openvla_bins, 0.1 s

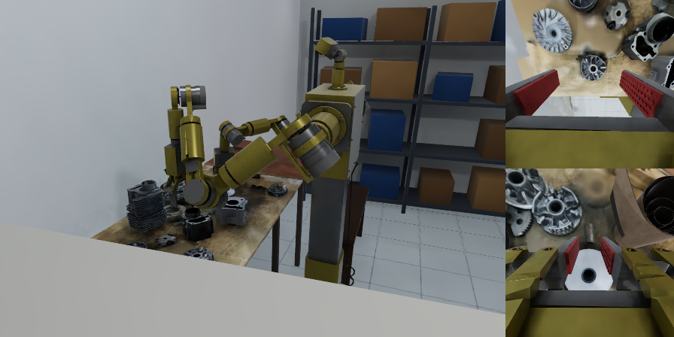R -154 44 1905, -10 65 75, 97 -9 21, 32. L -236 108 1249, 0 94 35, 37 -33 87, 83. Camera 773, 0 -94 -34

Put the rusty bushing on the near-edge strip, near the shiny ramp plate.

126 137 135 137 127 130 105 128 128 128 128 128 128 255
